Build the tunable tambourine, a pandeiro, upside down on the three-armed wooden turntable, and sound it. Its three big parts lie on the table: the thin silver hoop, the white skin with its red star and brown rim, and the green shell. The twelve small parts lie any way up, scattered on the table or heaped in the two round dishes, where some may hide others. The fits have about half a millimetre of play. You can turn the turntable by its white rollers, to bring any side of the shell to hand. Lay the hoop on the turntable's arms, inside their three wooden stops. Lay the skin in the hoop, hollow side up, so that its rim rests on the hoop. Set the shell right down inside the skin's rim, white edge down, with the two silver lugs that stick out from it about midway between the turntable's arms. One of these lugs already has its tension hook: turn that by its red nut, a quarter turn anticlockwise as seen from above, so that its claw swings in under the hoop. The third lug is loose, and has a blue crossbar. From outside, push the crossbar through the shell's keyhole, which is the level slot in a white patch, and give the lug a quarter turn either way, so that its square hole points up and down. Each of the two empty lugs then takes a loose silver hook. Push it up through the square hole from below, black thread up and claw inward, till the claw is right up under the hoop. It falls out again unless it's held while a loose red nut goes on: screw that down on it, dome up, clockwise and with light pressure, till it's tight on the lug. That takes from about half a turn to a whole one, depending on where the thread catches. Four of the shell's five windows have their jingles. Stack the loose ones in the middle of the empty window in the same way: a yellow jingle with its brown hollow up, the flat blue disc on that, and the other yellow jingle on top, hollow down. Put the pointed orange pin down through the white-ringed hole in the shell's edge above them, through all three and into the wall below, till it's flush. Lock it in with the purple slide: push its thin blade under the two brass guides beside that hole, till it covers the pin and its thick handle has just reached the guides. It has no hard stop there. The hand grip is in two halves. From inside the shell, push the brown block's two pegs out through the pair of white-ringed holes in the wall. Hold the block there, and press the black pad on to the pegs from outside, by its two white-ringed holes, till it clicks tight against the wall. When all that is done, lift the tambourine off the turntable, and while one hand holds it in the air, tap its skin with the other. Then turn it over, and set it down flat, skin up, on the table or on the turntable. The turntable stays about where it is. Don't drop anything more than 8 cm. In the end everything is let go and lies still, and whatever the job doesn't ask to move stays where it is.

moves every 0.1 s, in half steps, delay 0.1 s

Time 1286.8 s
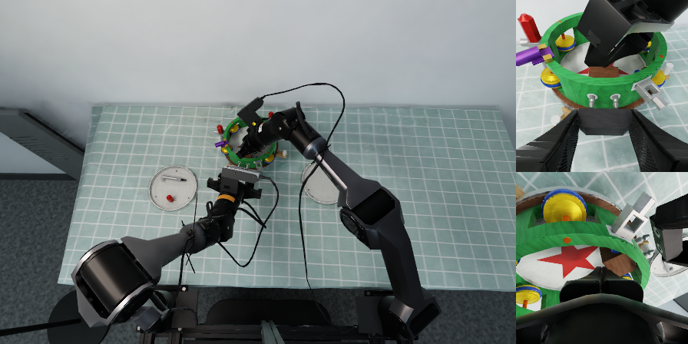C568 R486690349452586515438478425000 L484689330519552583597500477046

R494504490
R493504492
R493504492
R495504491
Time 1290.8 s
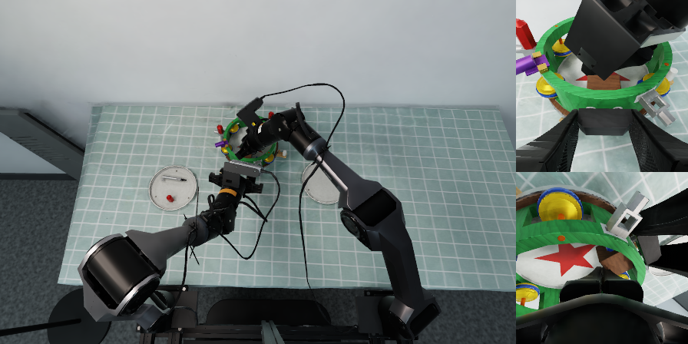C568 R485689348451586515438478425000 L485690334520553583597500477046

L500498504
hold
hold
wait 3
L501500502
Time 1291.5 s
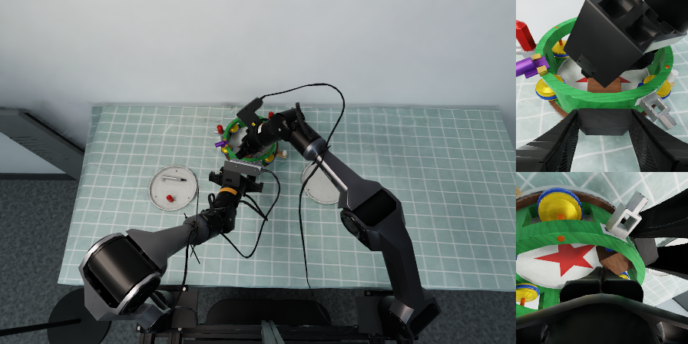C568 R485689348451586515438478425000 L485690335519552583597500477046

R499500498
L502500503
R500500496 L502500503
R500500496 L501500506
R500502496 L501498506
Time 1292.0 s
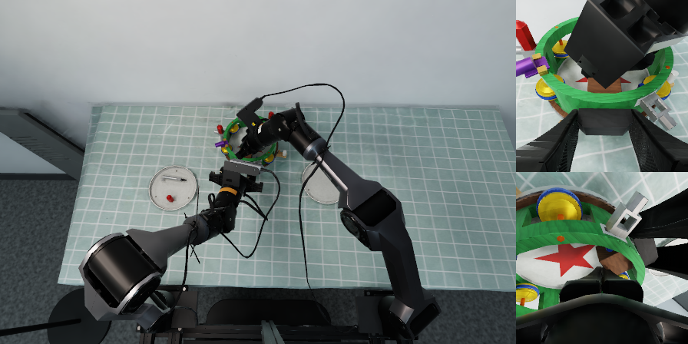C568 R485689348451586515438478425000 L485690335520552583597500477046

R500500496 L501498506
R499502494 L501498506
R499502494 L501500506
R499502494 L500498504
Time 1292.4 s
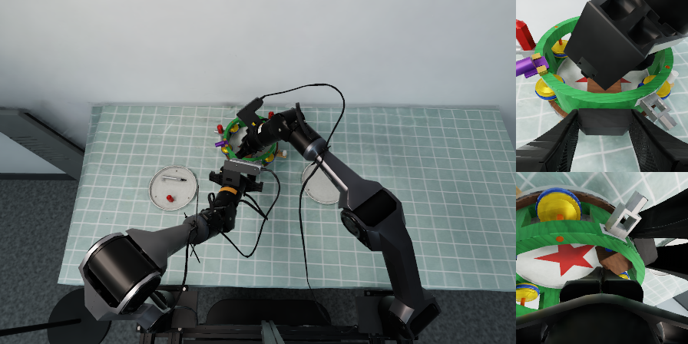C568 R485689348451586516437478425000 L485690335520553583597499477046

R499502494 L500498504
R499500494
R499500494
R499502494
R499502494
R499502494
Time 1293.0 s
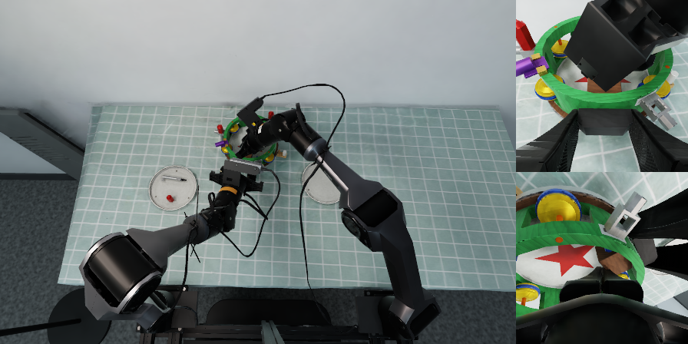C568 R485689348451586517437479425000 L485690335520553583597499477046

R498502497
R498500497
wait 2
R498500501 L501498502
R500500504 L502498499
R501500506 L501500497
R502500508 L500498496
R503502510 L498498497
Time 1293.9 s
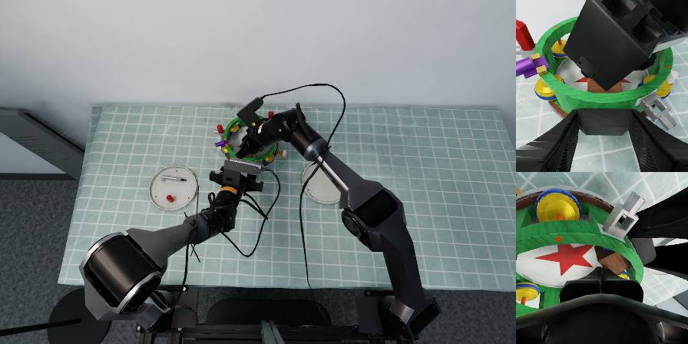C568 R485688348451586516437478425000 L485690335520553583597499477046

R502504512 L497500495
R503504514 L497500495
R503504514 L497498495
R505504513 L497498495
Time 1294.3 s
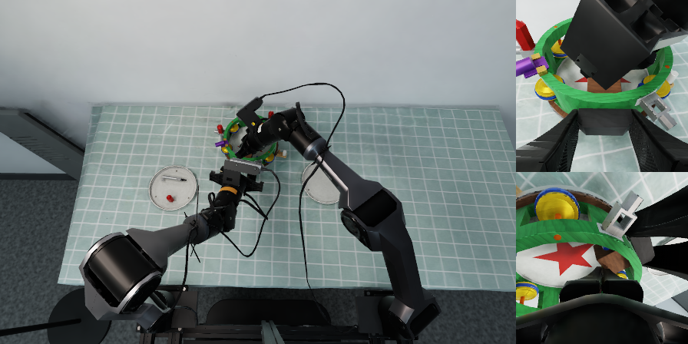C568 R485688348451586516438478425000 L485690335520553583597499477046

R505504513 L497500495
R505504513 L497500495
R505504513 L498500497
R504504511
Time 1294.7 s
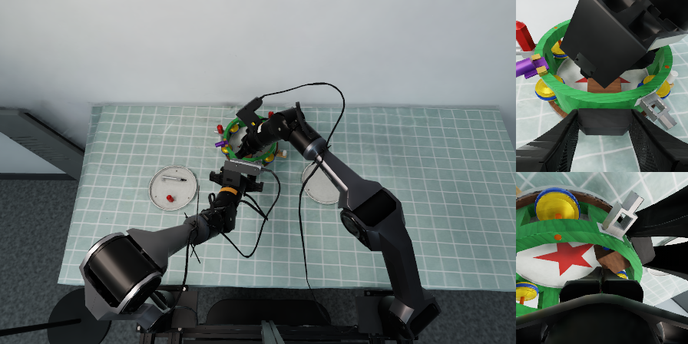C568 R485688348451586515438478425000 L485690335520552583597500477046

R506504510
R505502509
R504500507
R503500505
R502500503
R502500503
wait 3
